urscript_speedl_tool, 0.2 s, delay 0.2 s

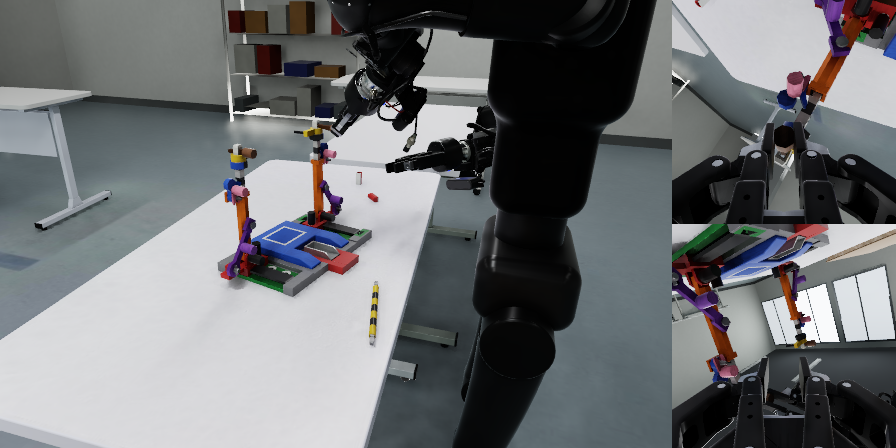R 130 313 1029, -87 7 -48, 44 -29 -85, 30. L 6 223 1018, -37 63 68, -51 48 -72, 17. Camera 470, 0 40 92, 100 0 0

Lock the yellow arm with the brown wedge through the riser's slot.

speedl(in_tool([0.000, 0.000, 0.000, 0.00, 0.00, 0.00]), a=5) # right
rq_move(165) # right
speedl(in_tool([-0.009, 0.000, 0.004, 0.00, 0.00, 0.00]), a=5) # left
rq_move(255) # left
